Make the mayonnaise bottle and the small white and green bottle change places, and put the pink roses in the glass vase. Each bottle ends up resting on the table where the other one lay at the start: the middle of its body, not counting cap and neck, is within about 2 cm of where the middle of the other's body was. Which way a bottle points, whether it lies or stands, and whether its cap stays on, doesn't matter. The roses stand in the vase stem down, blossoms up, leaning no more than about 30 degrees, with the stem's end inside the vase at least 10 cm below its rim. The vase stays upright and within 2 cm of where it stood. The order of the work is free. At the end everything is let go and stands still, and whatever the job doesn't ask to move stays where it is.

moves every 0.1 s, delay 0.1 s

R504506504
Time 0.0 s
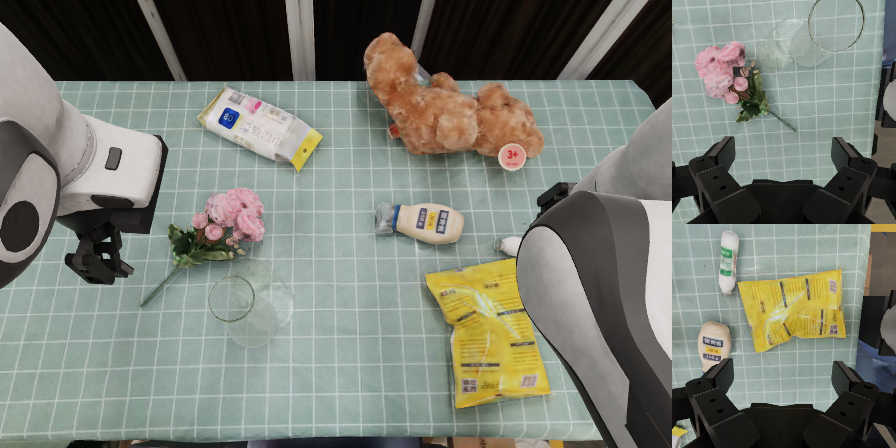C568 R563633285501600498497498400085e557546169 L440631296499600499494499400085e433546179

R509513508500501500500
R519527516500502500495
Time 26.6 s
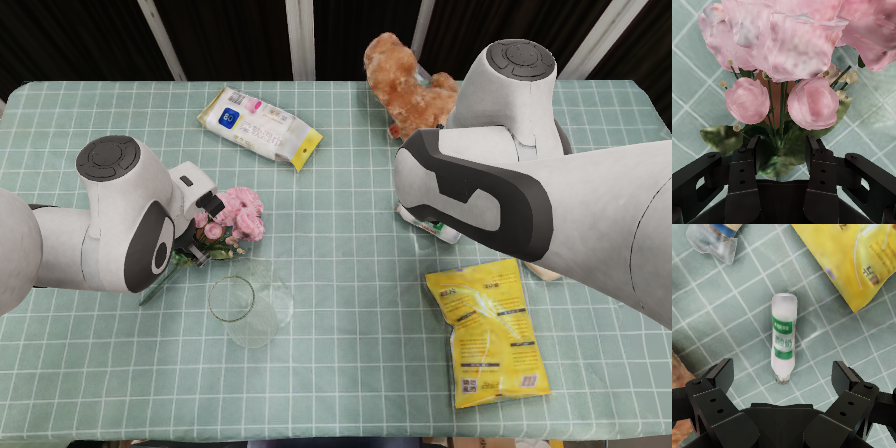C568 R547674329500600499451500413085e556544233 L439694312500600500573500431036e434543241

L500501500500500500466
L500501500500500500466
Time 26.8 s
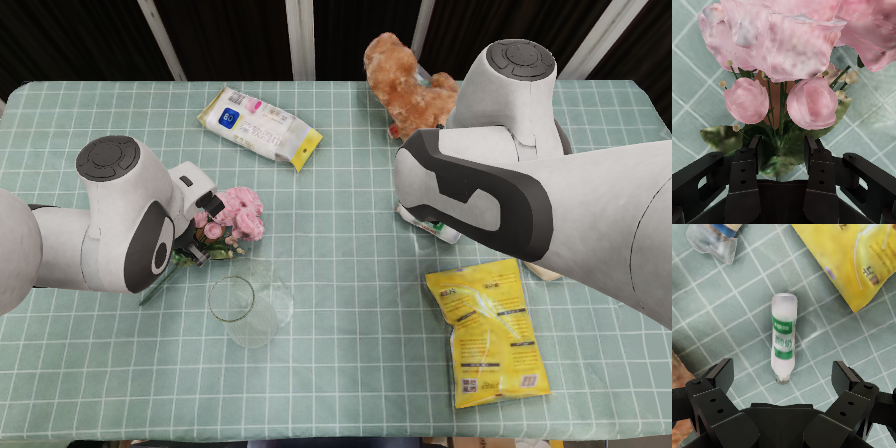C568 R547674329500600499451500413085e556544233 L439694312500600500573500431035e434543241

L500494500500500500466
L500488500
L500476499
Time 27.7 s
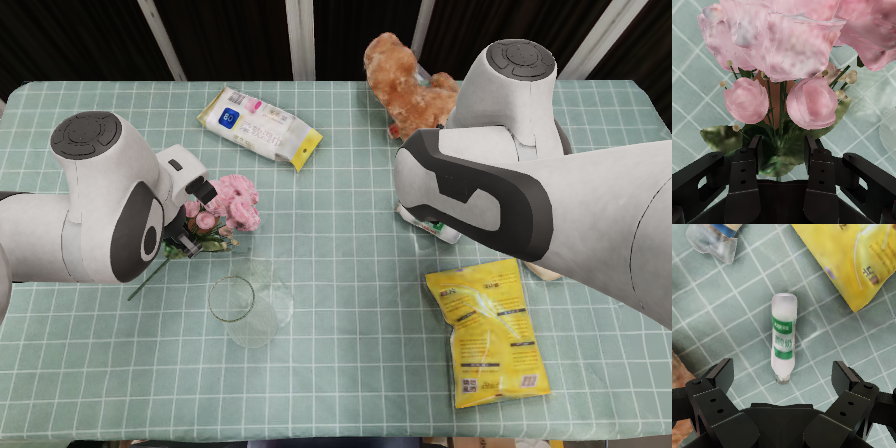C568 R547674329500600499451499413085e556544233 L438682312500600500573500431035e436540228

hold
L502490499501502496490
L504481497502505493490
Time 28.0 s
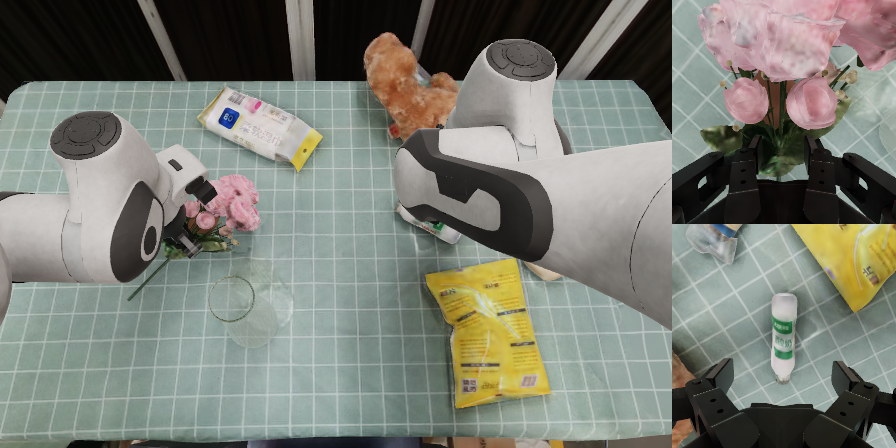C568 R547674329500600499451499413085e556544233 L439682312500600500572500431035e436539227

L507462493504509487490
L509451490505511483490
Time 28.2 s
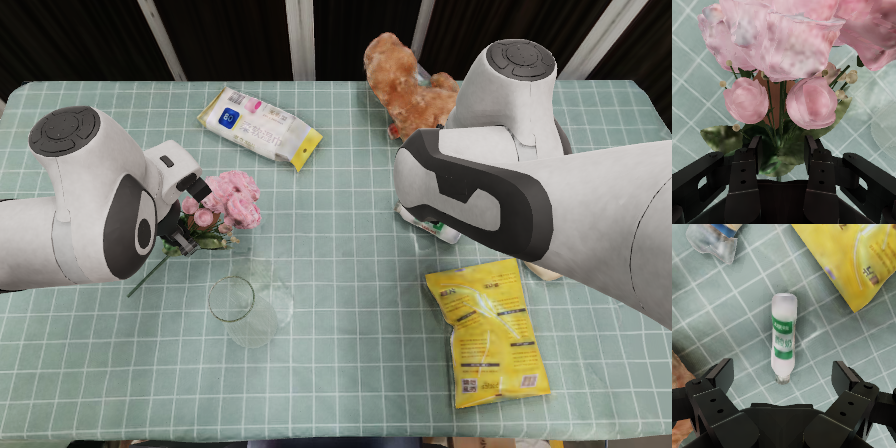C568 R547674329500600499451499413085e556544233 L439677312507600502569497428035e436539221

L511441489507513478490
L510440488507514478490
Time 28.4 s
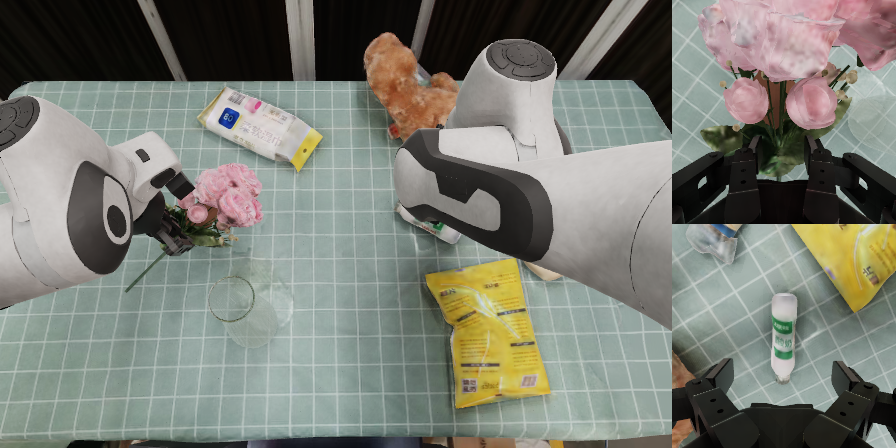C568 R547674329500600499451499413085e556544233 L442666310520598506562492422035e436538210

L511441488507515478490
L512441488506515478490
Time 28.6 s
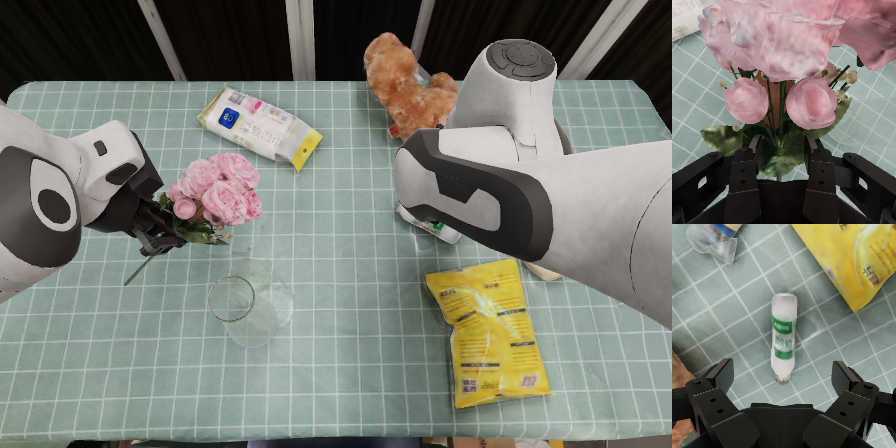C568 R547674329500600499451499413085e556544233 L444653307536593508551488415035e434540198

L515443486506514478490
L516446483506514478490
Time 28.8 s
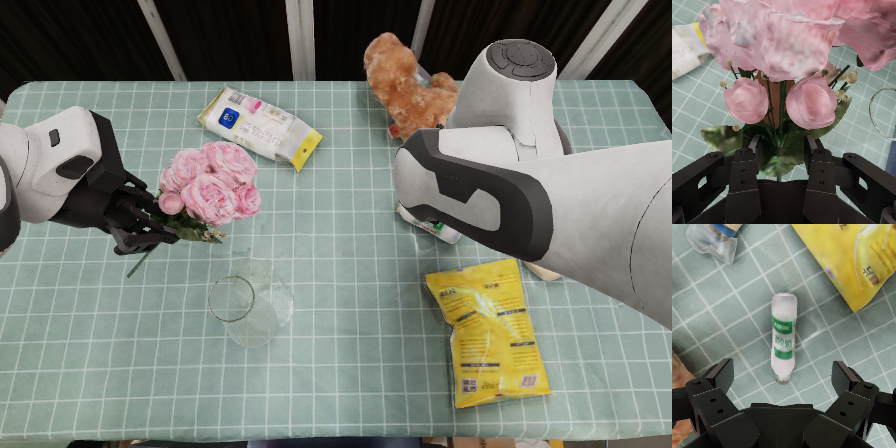C568 R547674329500600499451499413085e556544233 L447640305551586508539485409035e431541190

L519450480507514478490
L520451478507515478490
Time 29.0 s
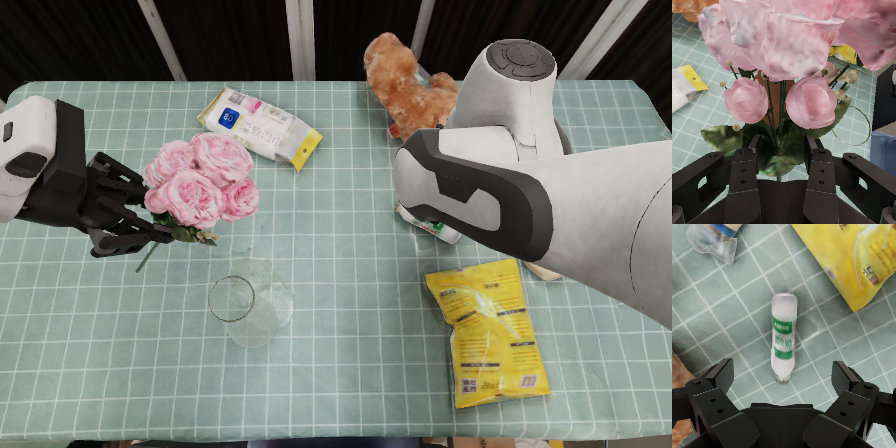C568 R547674329500600499451499413085e556544233 L452626300568573505524484404035e428544184

L522455475507514479490
L525456472506514479490
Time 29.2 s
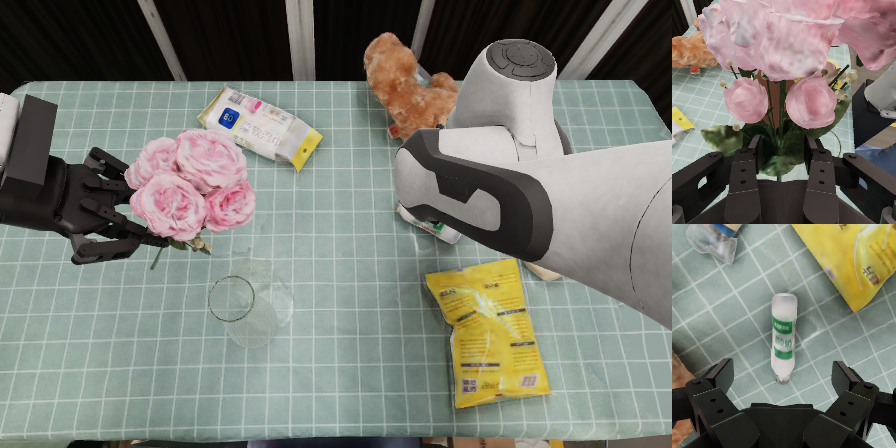C568 R547674329500600499451499413085e556544233 L455619296576564502514486402035e426545181

L527460469506514479490
L529462467506514479490
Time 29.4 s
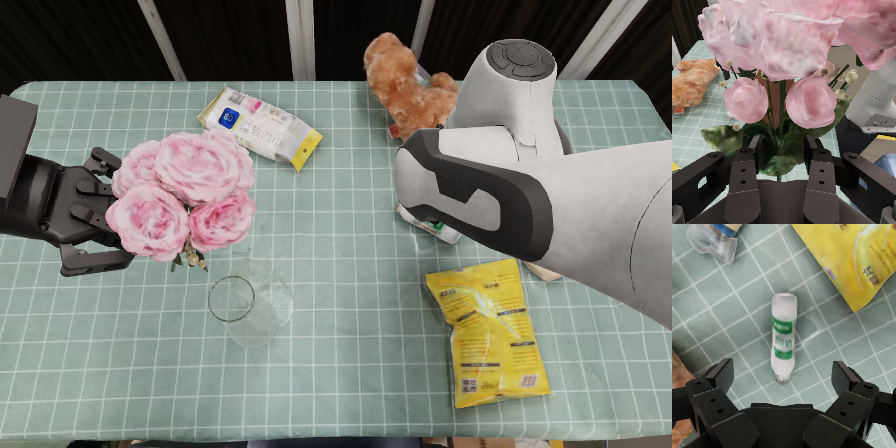C568 R547674329500600499451499413085e556544233 L462607288587549494498491400035e422548177

L526487471505512482490
L522510475505510484490
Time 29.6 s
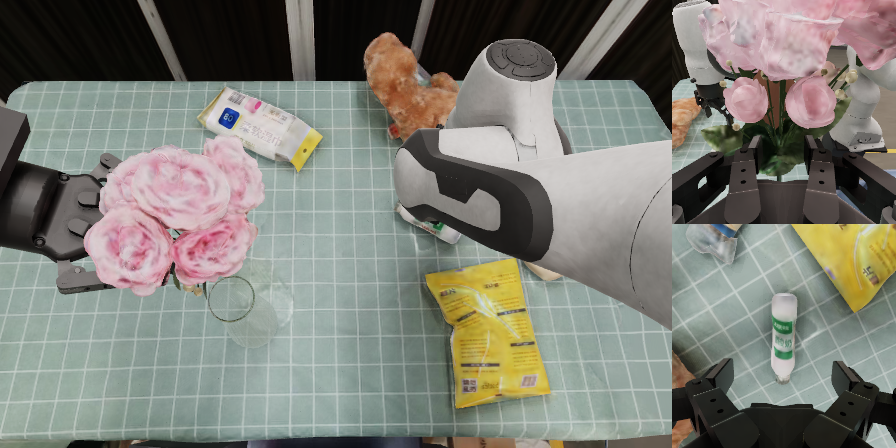C568 R547674329500600499451499413085e556544233 L466603283591539489490496401035e419549175

L511540489502505491490
L503552499
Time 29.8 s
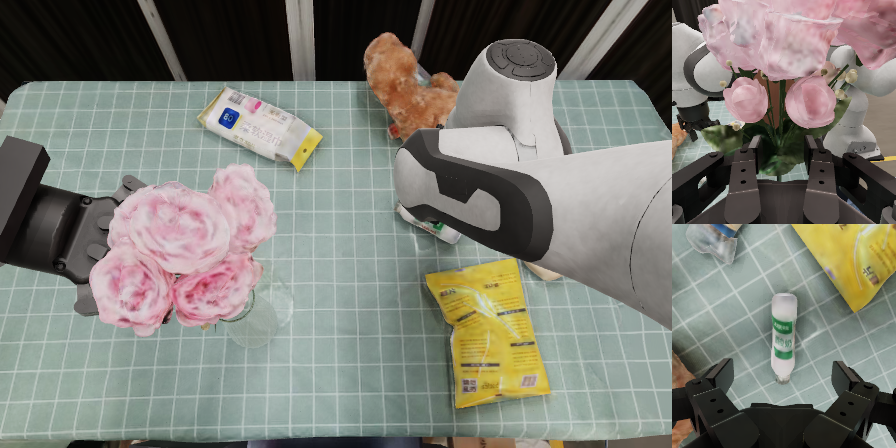C568 R547674329500600499451499413085e556544233 L470607278594530484483500401035e417549176

L497556505
L499555502
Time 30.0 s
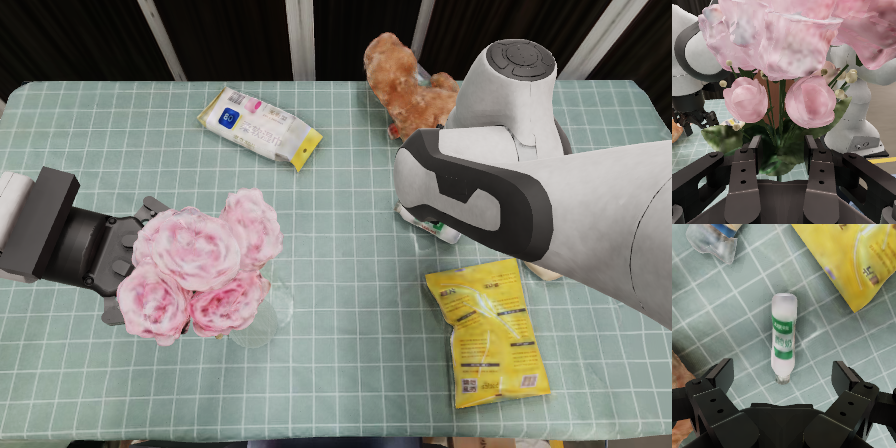C568 R547674329500600499451499413085e556544233 L471618278594529484483500401034e417546182

L499550502
L499544502
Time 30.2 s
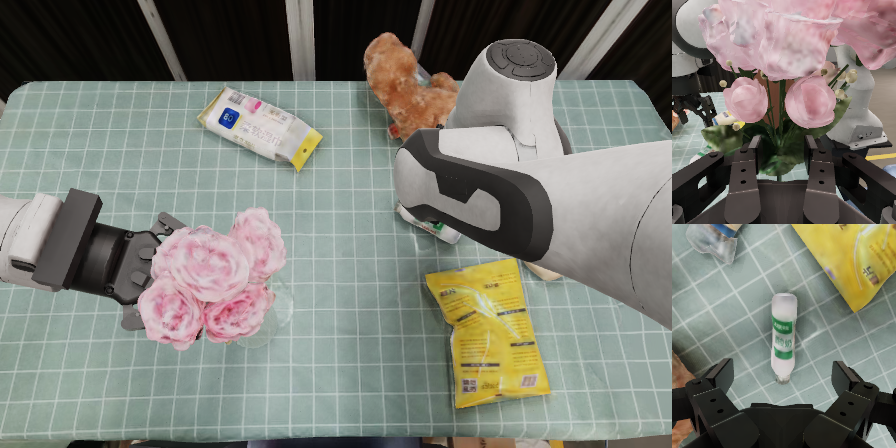C568 R547674329500600499451499413085e556544233 L470629278594530484483500401034e417543190

L499530503
L499522502
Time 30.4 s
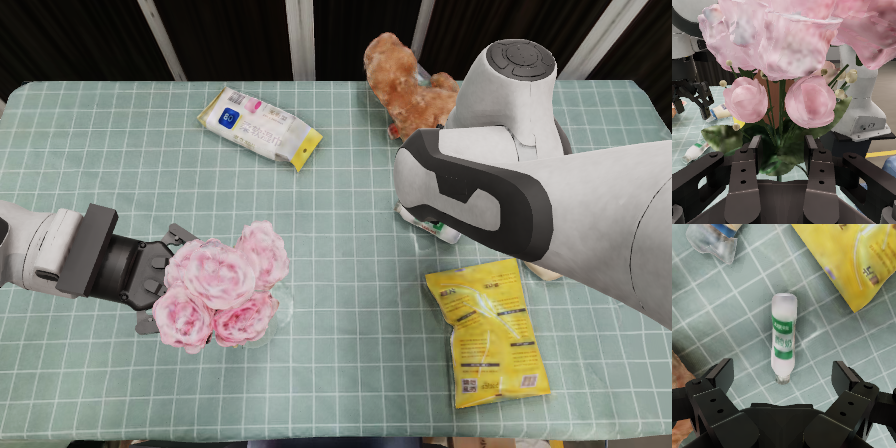C568 R547674329500600499451499413085e556544233 L470639279594530484483500401034e418541199

L499510501500500500514
L499504501500500501508
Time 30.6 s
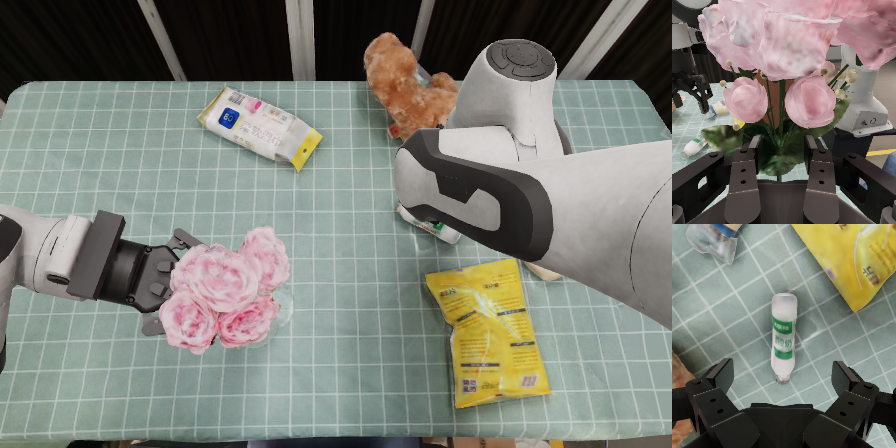C568 R547674329500600499451499413085e556544233 L470641279594529484483500401034e418540202

L500501501500500501518
L500501500500500501511
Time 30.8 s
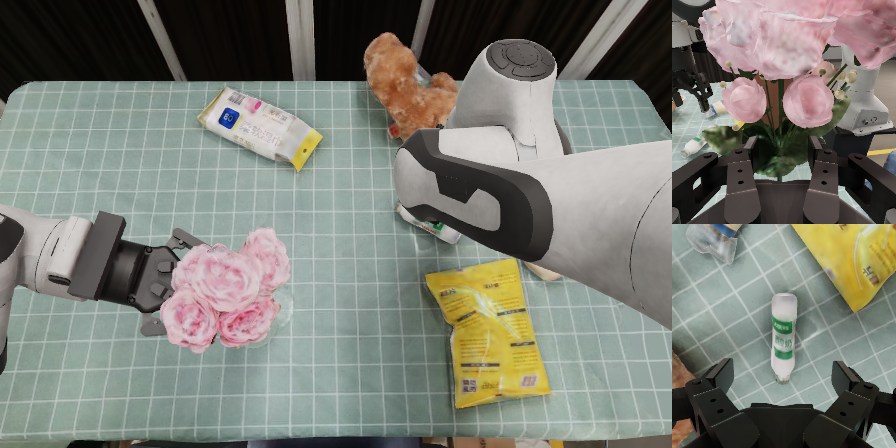C568 R547674329500600499451499413085e556544233 L470641279594530484483500401043e419540203

L500501500499500500518
L500501500499500500512
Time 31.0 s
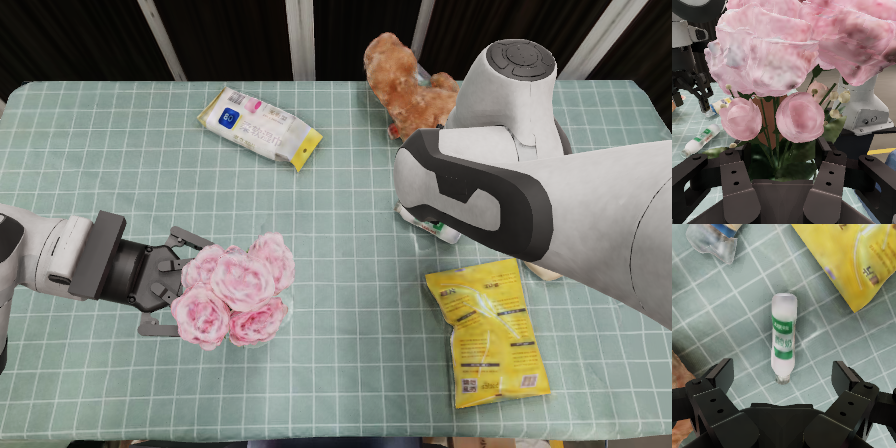C568 R547674329500600499451499413085e556544233 L470641279594530484483501401055e418540203

L500501500500500500530
L500502500500500501521
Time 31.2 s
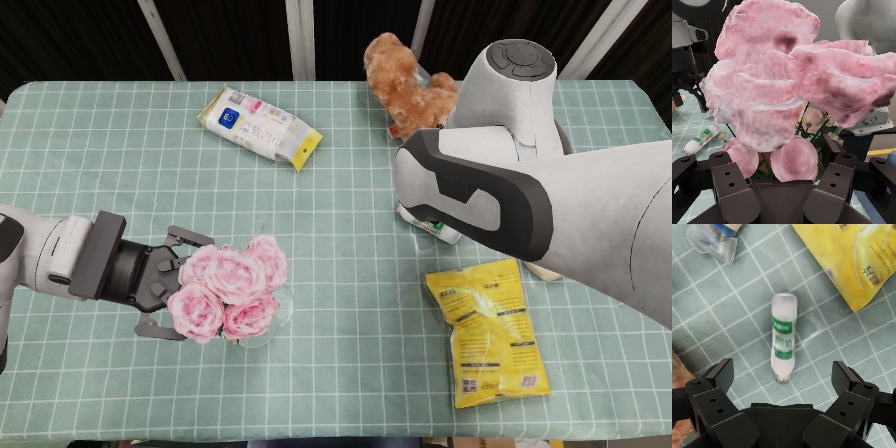C568 R547674329500600499451499413085e556544233 L470641279594530484483500401064e418540203

L500502500500500501520
L500502500499500501512e505499502
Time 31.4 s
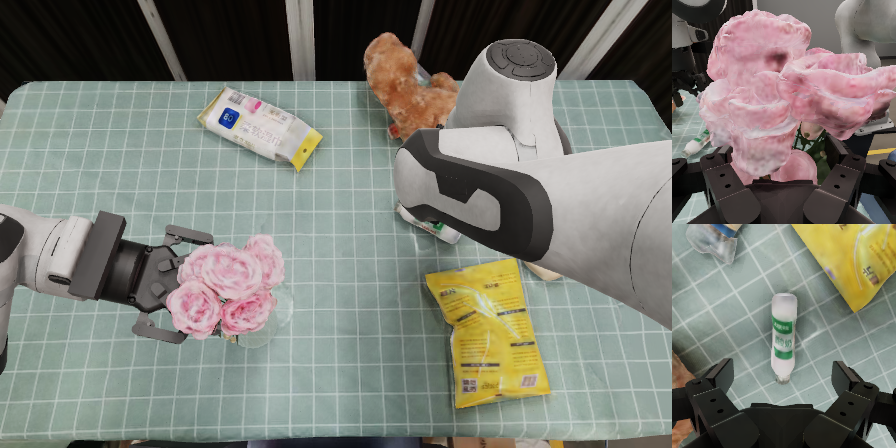C568 R547674329500600499451499413085e556544233 L470641279594530484483501401078e419540203

Le505499502
hold
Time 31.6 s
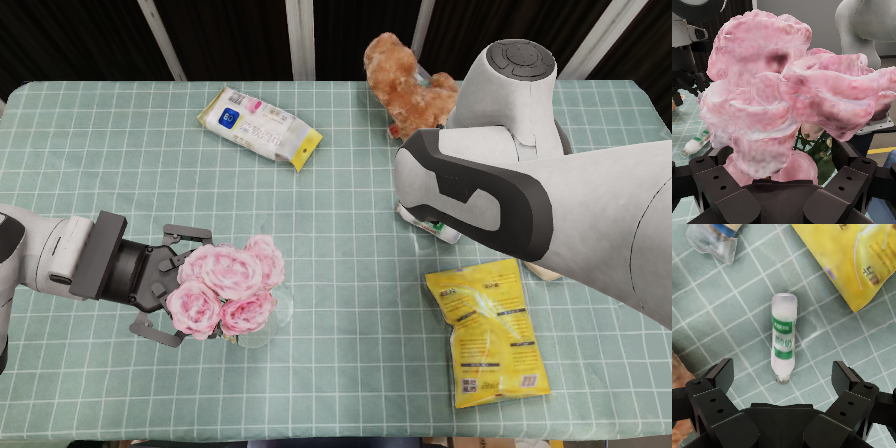C568 R547674329500600499451499413085e556544233 L470641279594530484483500401085e419540203

hold
hold
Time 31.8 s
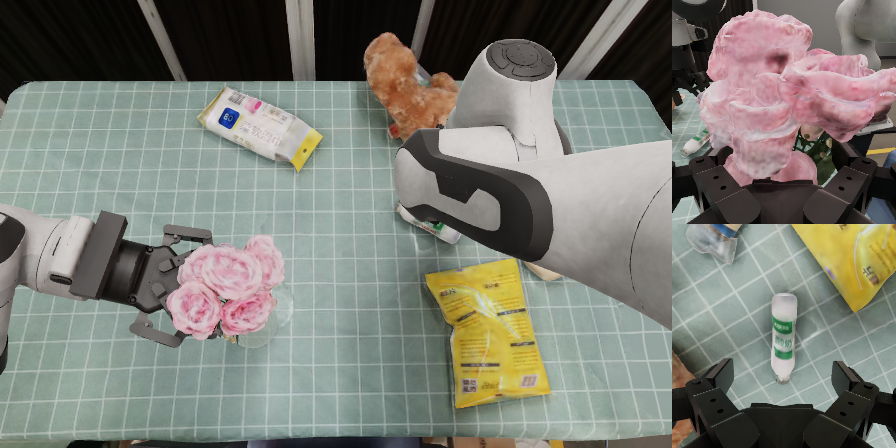C568 R547674329500600499451499413085e556544233 L470641279594530484483500401085e420540203

L491498502
L483495503
L467489505
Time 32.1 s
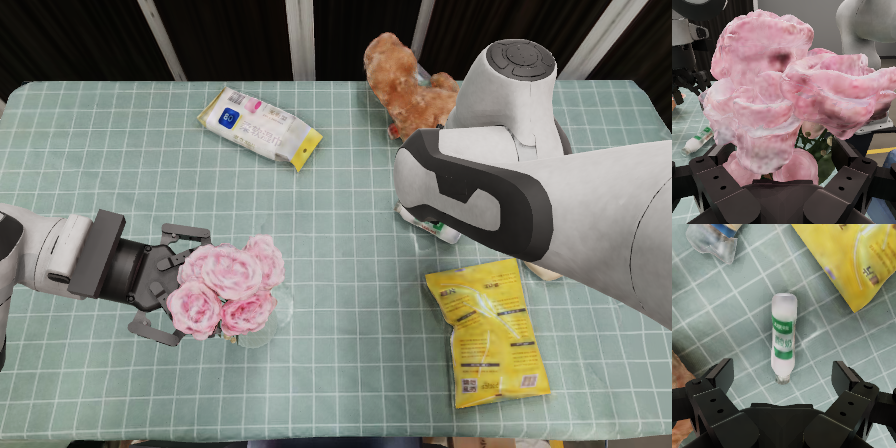C568 R547674329500600499451499413085e556544233 L467640280594530484483500401085e420540203

L457487506
L452485507
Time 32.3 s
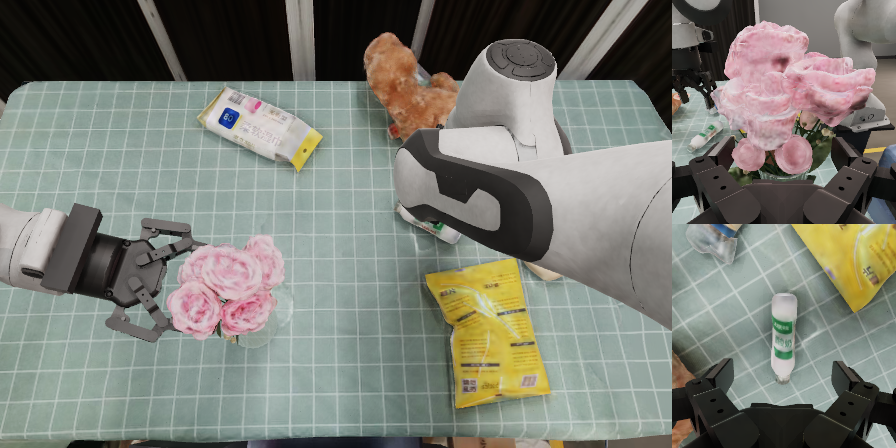C568 R547674329500600499451499413085e556544233 L462638281594530484483500401085e419540204

L455486507
L469491505
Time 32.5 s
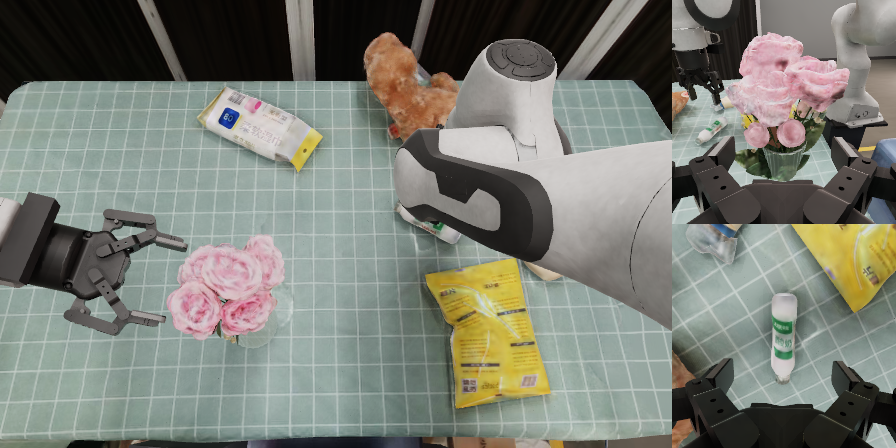C568 R547674329500600499451499413085e556544233 L449634283594530484484500401085e419540206

L479495503
L492499500
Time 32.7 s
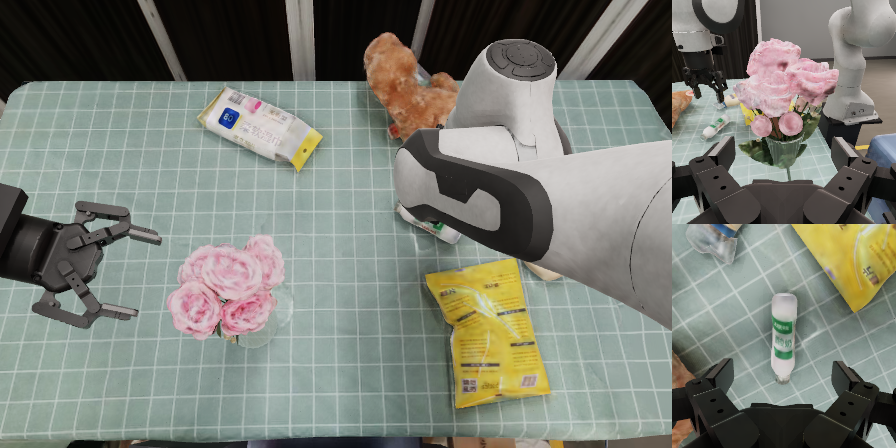C568 R547674329500600499451499413085e556544233 L446633284594530484483500401085e419540208

L497499499
hold
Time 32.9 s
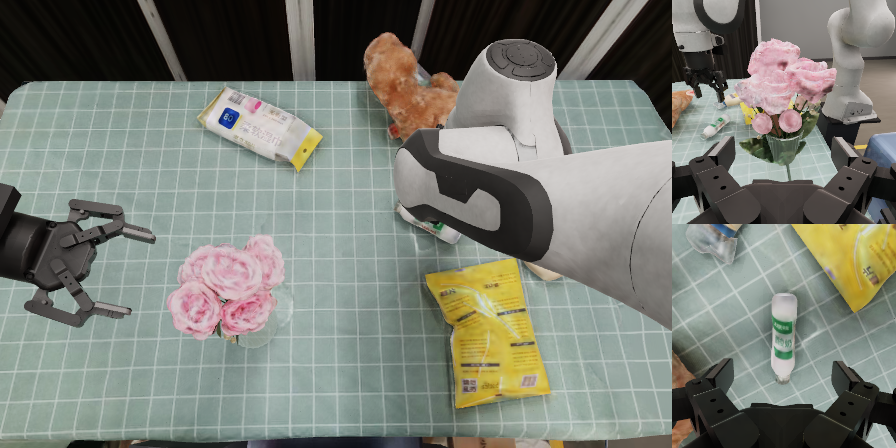C568 R547674329500600499451499413085e556544233 L444633284594530484483500401085e419540209

hold
hold
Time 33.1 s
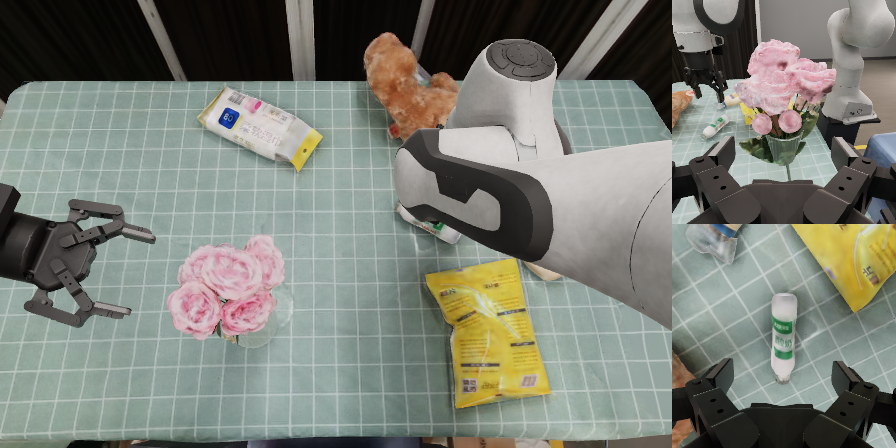C568 R547674329500600499451499413085e556544233 L444633284594530484483500401085e419540209

hold
hold
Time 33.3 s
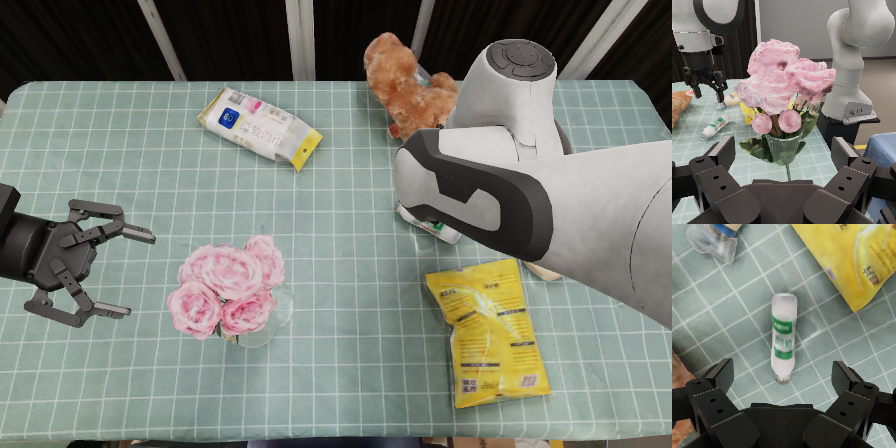C568 R547674329500600499451499413085e556544233 L444633284594530484483500401085e419540209

hold
hold
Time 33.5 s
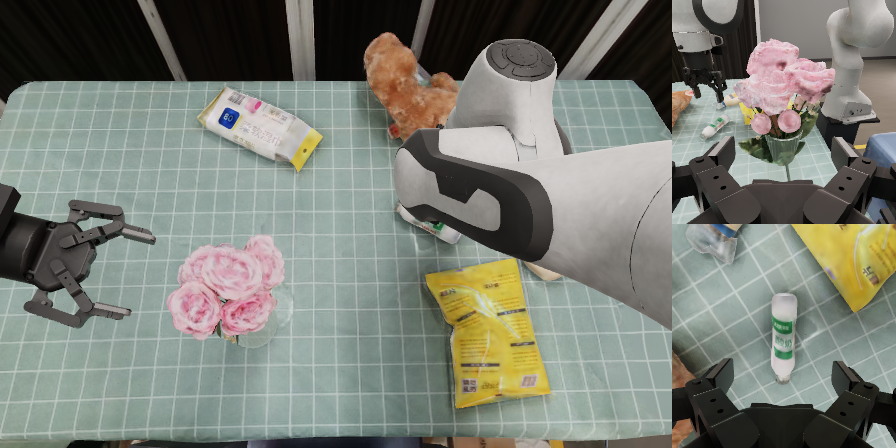C568 R547674329500600499451499413085e556544233 L444633284594530484483500401085e419540209

hold
hold
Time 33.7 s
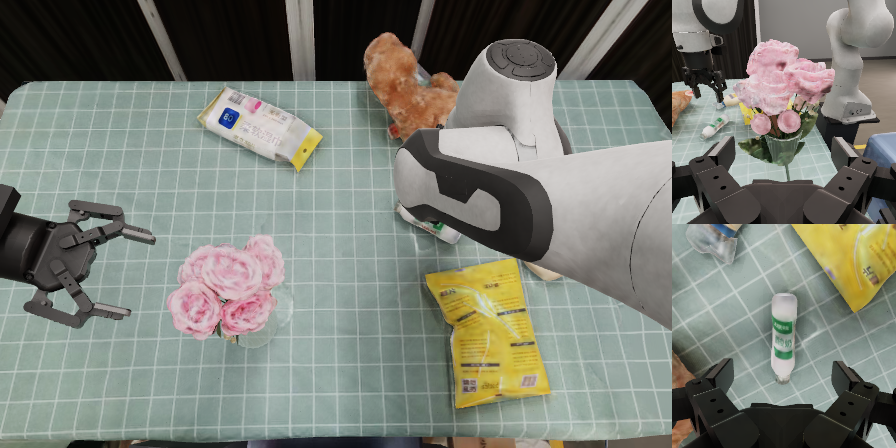C568 R547674329500600499451499413085e556544233 L444633284594530483483500401085e419540209

hold
hold
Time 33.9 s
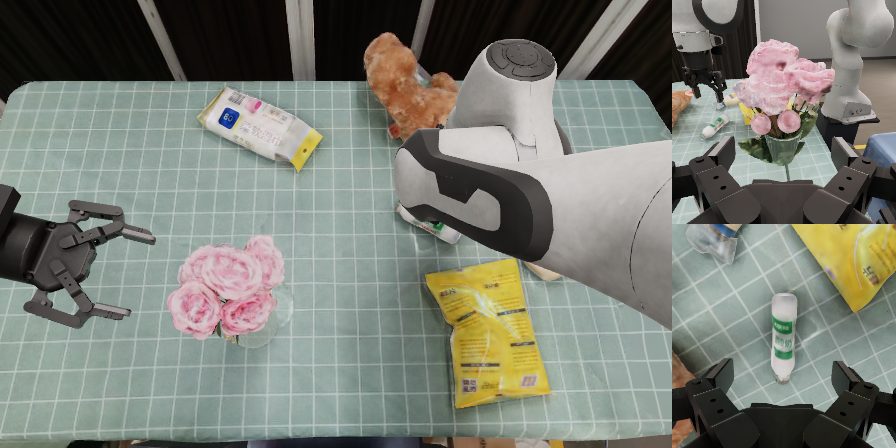C568 R547674329500600499451499413085e556544233 L444633284594530484483500401085e419540209

hold
hold
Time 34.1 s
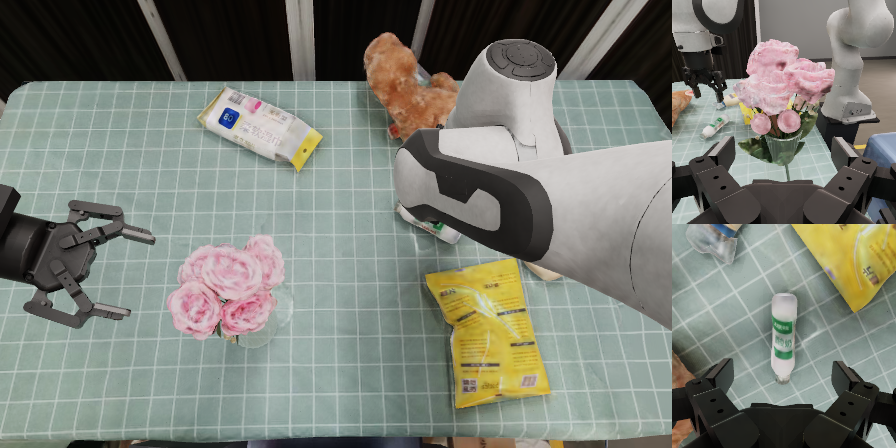C568 R547674329500600499451499413085e556544233 L444633284594530484483500401085e419540209

done
